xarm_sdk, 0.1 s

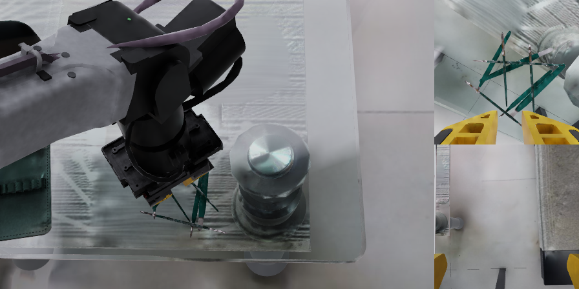R 279 -357 306, 49 0 -87, -3 -100 -1, 94. L 267 95 56, 0 -1 -100, 56 -83 1, 18. Camera -5 1 696, 44 7 -89, 3 -100 -6
right.set_servo_cartesian([278.7, -357.3, 305.9, -179.2, -29.3, -1.9])
right.set_gripper_position(850)
left.set_servo_cartesian([267.0, 95.0, 55.5, 179.7, 0.4, 34.4])
left.set_gripper_position(160)

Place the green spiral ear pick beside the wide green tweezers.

right.set_servo_cartesian([278.7, -357.3, 306.0, -179.2, -29.3, -1.9])
left.set_servo_cartesian([266.6, 98.2, 46.0, 180.8, 0.2, 35.6])
left.set_gripper_position(176)
